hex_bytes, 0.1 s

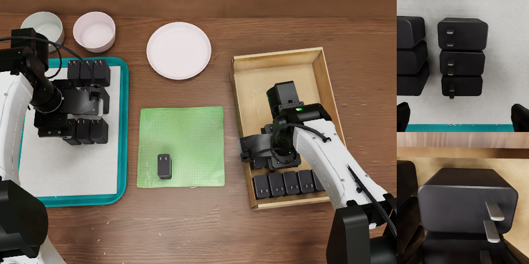R 194 815 185, 1 100 -1, -13 1 99, 56. L -298 735 251, -1 100 -1, 4 -1 -100, 82. Camera 877, 1 96 28, 100 -1 0

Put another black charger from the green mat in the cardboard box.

8058127E77EC8028048798008008008008008001C4
